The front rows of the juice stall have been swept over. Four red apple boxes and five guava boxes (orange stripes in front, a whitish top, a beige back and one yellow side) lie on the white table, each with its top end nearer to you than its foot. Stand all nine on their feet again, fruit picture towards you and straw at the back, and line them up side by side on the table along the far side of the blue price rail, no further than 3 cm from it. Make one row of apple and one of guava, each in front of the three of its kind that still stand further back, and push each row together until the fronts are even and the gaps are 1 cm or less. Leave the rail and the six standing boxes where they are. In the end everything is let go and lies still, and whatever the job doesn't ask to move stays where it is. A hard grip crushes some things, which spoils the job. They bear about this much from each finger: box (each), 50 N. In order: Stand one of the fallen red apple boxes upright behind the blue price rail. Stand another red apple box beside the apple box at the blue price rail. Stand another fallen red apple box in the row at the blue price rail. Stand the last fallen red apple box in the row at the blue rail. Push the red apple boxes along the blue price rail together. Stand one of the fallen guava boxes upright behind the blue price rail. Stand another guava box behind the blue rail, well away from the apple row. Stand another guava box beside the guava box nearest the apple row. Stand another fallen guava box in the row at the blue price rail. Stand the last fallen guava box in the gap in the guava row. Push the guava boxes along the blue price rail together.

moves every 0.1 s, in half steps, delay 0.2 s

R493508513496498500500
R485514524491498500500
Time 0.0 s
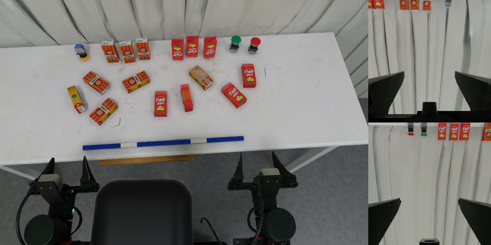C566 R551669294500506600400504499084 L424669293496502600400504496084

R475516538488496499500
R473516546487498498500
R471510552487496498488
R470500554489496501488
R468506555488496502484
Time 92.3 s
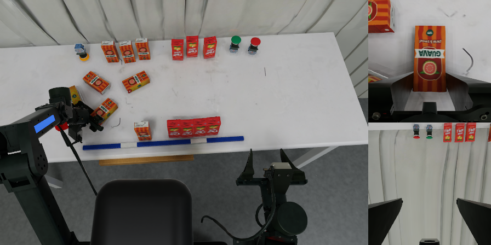C566 R557667296502510599400502502079 L418729351530587538579500438048

L502488499
L501476497
L488454486507504510490
L475436479518510520490
L465430480526514527490
L459436483529514530490
L460444480529516532490
L461448482530516531490
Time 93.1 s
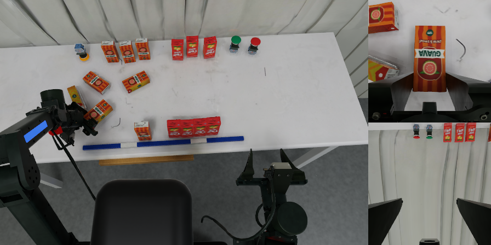C566 R557667296502510599400502502079 L415720345523587543575512435048

L463452486530516531490
L462454488531516533490
L463458490530516531490
L464460492530514531490
L476468501525546550490
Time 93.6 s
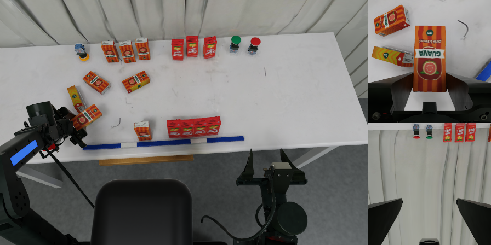C566 R557667296502510599400502502079 L407712337511582556561539431048

L488474511520578571490
L494478514517598584490
L495482512516602586490
L496480514515602587490
L496480514515602587490
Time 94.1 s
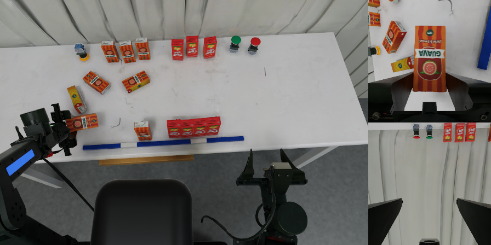C566 R557667296502510599400502502079 L404710336506579561501561421048

L496480514515602587490
L494480514516604589490
L486474508520572568490
L477470499525540548490
L469468494530520536490
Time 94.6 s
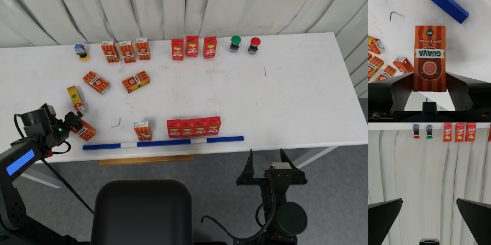C566 R557667296502510599400502502079 L404710335506579561417538459048

L468466495533516532490
L469466496536516533490
L470468498537518532490
L476472501537520532490
L477472503537518532490
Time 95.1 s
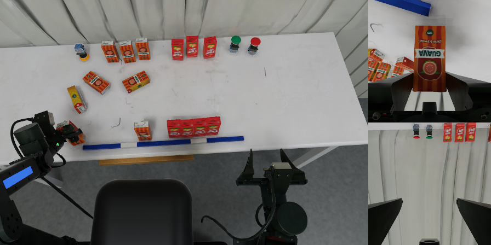C566 R557667296502510599400502502079 L398709330498569572404520478048

L485478506534518530490
L489480508531516529490
L493482513525512521490
L496484514517506511490
L498486513513504507490
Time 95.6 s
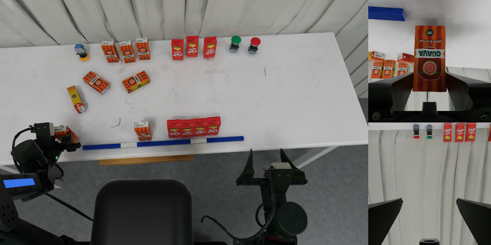C566 R557667296502510599400502502079 L395710327496555583400505492048

L498492510512502505490
L498494510509502504490
L498492510509502504490
L498484510511502503490
L498484508509502504490
